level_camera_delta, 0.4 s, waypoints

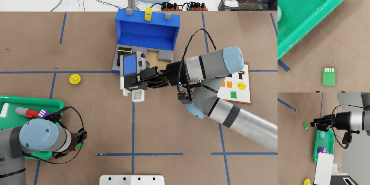R -6 571 245, -92 40 -8, -39 -92 -11, 61. L -250 760 56, 0 100 0, 74 0 67, 37. Camera 821, 0 94 35, 100 0 0

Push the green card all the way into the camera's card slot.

R500500500500500500459 L499548501500499500497
